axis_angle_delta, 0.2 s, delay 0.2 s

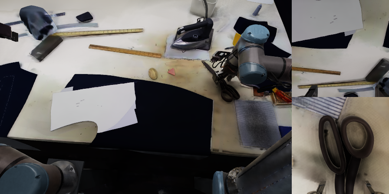R 510 -319 15, 0 0 -100, -33 94 0, 60. L 375 442 428, 47 0 -88, 1 100 0, 88. Camera 69 -6 745, 41 8 -91, 8 -100 -6

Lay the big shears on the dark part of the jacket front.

right position: 0.0 0.0 0.0; gripper: 2.0
